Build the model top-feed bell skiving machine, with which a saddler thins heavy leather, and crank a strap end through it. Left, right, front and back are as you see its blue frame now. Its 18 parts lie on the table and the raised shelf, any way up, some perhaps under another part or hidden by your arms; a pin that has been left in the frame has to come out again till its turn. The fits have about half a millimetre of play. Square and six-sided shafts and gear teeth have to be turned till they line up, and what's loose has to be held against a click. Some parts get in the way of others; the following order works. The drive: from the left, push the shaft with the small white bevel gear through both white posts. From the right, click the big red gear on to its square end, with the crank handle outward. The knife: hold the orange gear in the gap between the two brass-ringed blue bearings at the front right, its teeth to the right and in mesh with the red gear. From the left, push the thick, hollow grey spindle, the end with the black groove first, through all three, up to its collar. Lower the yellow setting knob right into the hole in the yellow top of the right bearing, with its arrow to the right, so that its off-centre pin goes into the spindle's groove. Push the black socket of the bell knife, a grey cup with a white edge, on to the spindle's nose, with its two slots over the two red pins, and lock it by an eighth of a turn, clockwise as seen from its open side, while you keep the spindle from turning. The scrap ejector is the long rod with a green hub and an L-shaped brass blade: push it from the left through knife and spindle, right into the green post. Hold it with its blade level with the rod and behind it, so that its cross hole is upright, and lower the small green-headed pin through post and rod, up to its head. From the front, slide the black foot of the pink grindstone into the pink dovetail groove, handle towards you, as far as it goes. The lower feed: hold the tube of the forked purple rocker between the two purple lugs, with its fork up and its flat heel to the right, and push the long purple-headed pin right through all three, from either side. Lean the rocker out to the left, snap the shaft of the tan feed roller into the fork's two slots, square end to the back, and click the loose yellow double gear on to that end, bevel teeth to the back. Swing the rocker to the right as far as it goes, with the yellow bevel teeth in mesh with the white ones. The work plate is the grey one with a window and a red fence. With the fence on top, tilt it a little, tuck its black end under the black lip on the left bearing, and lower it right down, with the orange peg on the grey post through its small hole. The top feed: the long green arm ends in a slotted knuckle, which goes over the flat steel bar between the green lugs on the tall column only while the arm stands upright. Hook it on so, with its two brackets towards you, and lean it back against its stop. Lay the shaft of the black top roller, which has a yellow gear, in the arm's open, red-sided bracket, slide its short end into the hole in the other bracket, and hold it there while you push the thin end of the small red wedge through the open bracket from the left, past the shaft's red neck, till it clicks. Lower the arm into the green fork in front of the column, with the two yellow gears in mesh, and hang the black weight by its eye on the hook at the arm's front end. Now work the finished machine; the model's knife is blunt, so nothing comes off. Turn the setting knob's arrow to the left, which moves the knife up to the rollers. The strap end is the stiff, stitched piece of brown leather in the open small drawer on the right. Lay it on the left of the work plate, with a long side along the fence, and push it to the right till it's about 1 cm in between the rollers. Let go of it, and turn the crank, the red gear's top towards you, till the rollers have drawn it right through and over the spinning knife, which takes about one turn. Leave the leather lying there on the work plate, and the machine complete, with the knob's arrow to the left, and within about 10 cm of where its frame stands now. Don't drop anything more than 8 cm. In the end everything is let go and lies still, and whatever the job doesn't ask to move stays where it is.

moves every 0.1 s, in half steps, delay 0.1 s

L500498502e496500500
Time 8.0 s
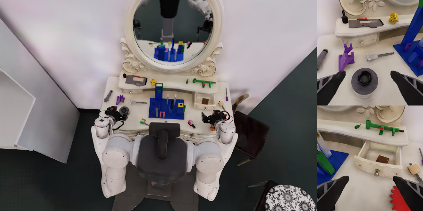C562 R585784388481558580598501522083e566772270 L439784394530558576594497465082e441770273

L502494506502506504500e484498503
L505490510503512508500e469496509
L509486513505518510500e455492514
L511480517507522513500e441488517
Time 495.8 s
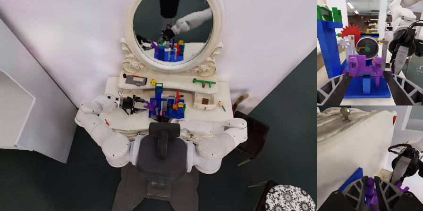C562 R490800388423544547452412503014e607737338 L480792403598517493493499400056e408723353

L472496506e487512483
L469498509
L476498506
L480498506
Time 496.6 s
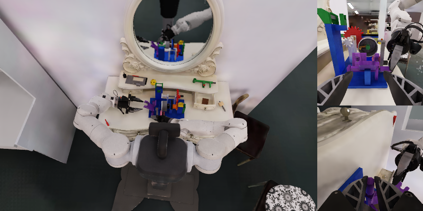C562 R490800388423544547452412503014e607737338 L473790404598517492492499400056e405724351

L486498505
L488498505e493510489
L492500505e493510491
L494502504
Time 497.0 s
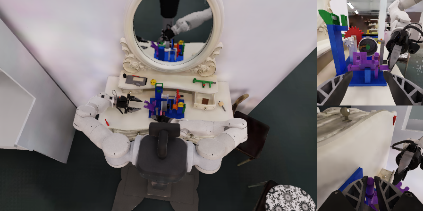C562 R490800388423544547452412503014e607737338 L471790404598517493493499400056e405725350

L496502504
L498500504
hold
hold
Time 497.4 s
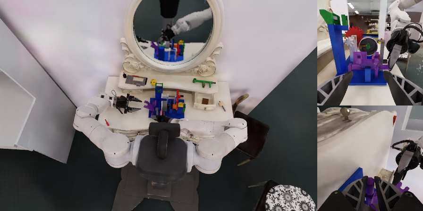C562 R490800388423544547452412503014e607737339 L470790405598517493493499400056e404725349

L498500504
L498500504
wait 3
R500500502
R500500504
R500500506
R500500506
R500500506
R500500506
R500500506
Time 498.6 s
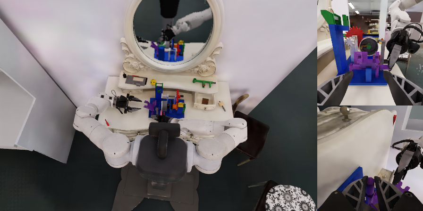C562 R490800389423544547452412503014e607736339 L470790405598517493493499400056e404725349

R500500506
R501500508
R501500508
R500500500
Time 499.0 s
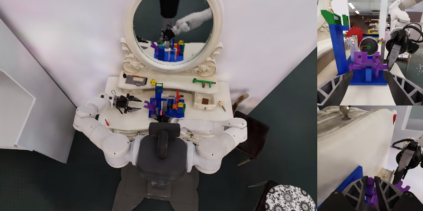C562 R490800389423544547452412503014e607736339 L470790405598517493493499400056e404725349

hold
hold
hold
R500500502
R500500504
R500500506
R500500506
R500500500
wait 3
R500500500500500500514
R500500500500500500508
R500500500500500500505
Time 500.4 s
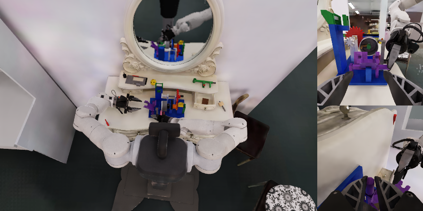C562 R490800389423544547452412503023e606736339 L470790405598517493493499400056e404725349

hold
hold
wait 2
R508496495
R515492491
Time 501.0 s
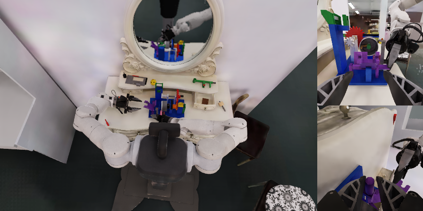C562 R490800389423544547452412503022e607736338 L470790405598517493493499400056e404725349

R519490488
R517490489
R511492493
R511492493
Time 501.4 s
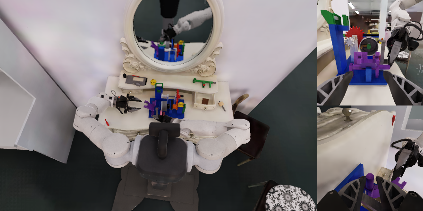C562 R493798387424544547452413503022e610734336 L470790405598517493493499400056e404725349

R511492493
R513494493
R511494493
R511494493
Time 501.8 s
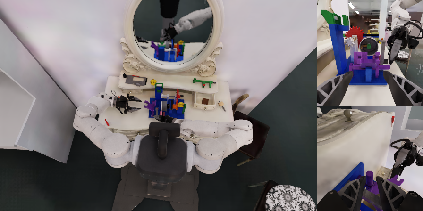C562 R496797386424544547452413503022e612733334 L470790405598517493493499400056e404725349

R509494493
R508494495
R508494495
R508494495
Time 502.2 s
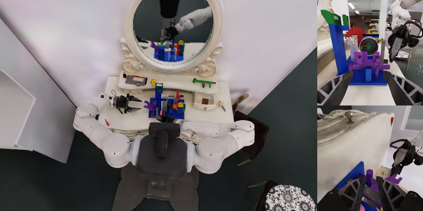C562 R498796385423544547452412503022e613732333 L470790405598517493493499400056e404725349

R507496493
R507496493
R508496495
R508494495
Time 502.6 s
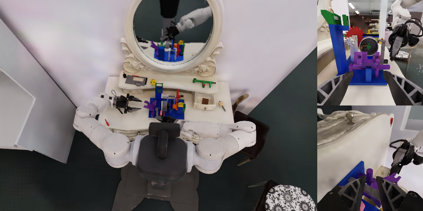C562 R499795384424544547452413503022e614731331 L470790405598517493493499400056e404725349

R508494495
R510496495
R508496495
R506498498
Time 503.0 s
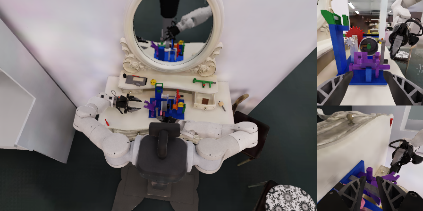C562 R500794383424544547452412503022e615730330 L470790405598517493493499400056e404725349

hold
hold
hold
R500454500500500500535
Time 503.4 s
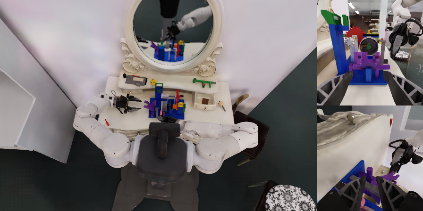C562 R501794383423544547452412503022e616728329 L470790405598517493493499400056e404725349

R500408500500500500535
R496380502502500502522
R498380502
R498426500
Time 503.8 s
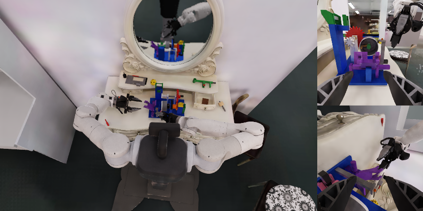C562 R501775383424545547451413504055e619723327 L470790405598517493493499400056e404725349

R498472502
hold
hold
R502500504e500498502
R505498512498502498500e499494506
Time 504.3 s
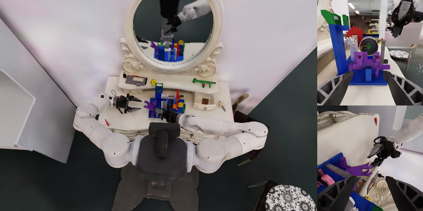C562 R501772383423544547452412503055e620720326 L470790405598517493493499400056e404725349

R508496523494506497500e497488512
R513492535492510495500e496482518
R518488545491514493500e494474525
R522484550491516491500e492466527
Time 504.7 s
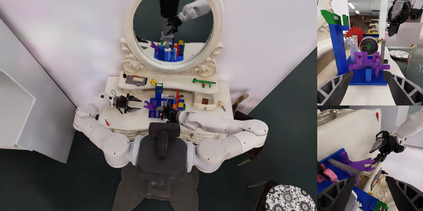C562 R504771389429550549449415512055e619716329 L470790405598517493493499400056e404725349

R524480552489518489500e490458529
R531474554485520487500e488450529
R534468551485522487500e488442525
R538460549485524487500e486434521
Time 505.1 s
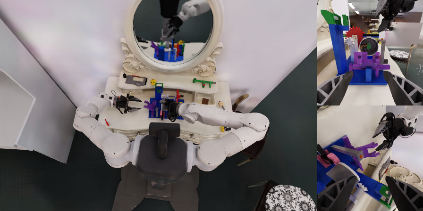C562 R510767399441561552445422530055e617707334 L470790405598517493493499400056e404725349

R541456539483524485500e485428517
R543448533481526486500e483424511
R544442522481526488500e482422503
R543436514481526488500e482420496
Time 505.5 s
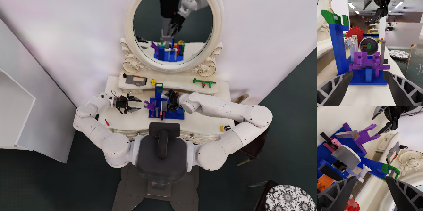C562 R519759404457575551446434552055e614693336 L470790405598517493493499400056e404725349

R542434503481526490500e481420488
R538432493481526492500e480422482
R535432485481526492500e480426476
R528432480483524493500e480432472
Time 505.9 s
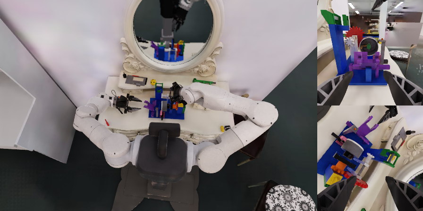C562 R527747402471585544454447572055e611678333 L470790405598517493493499400056e404725349

R522434474486522495500e483438467
R518440470486520497500e485448465
R514448473488516499500e487456467
R510458477492512501500e490466471
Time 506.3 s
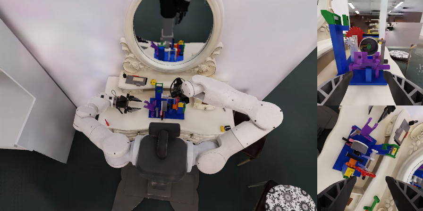C562 R530736396477590538463456582055e608668328 L470790405598517493493499400056e404725349

R506470481494510500500e492476479
R503482488496506498500e493484489
R502492496e496492496
hold
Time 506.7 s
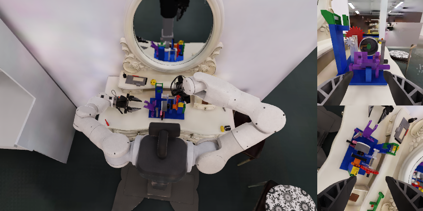C562 R531731393480591536468459585055e607664324 L470790405598517493493499400056e404725349

hold
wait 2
R502504506498504502500e502504502
R514512523493514511500e505512510
R532526546484528519500e509524517
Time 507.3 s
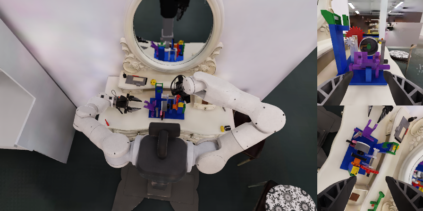C562 R532732394479591535472460587055e607665325 L470790405598517493493499400056e404725349

R554542568476542526500e514536525
R579562584472552530500e516544529
R610588591468562531500e519554531
R642612589468570529500e520560528
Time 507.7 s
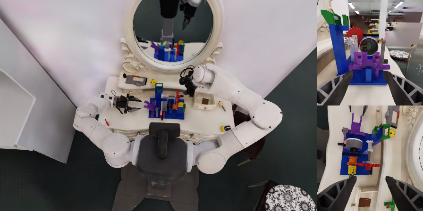C562 R547743410470592526511476596055e610673330 L470790405598517493493499400056e404725349

R669632574468576523500e520564524
R691646550469576517500e520566520
R705652525473574510500e519564514
R706648497476570502500e519560506
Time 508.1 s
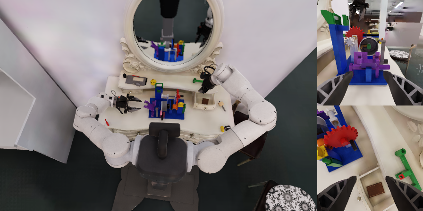C562 R583770422471593523561500579055e613684334 L470790405598517493493499400056e404725349

R695632476480562498500e514554503
R669608462484552495500e512544501
R631580461487538493500e510534497
R578546473492522495500e506520498
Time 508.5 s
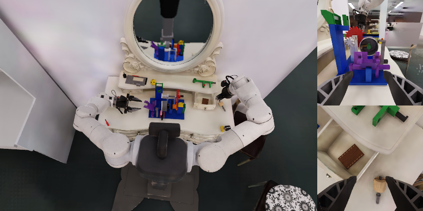C562 R616791416481596521586505551055e616693334 L470790405598517493493499400056e404725349

R533520487498510498500e502508500
R508506495
hold
hold
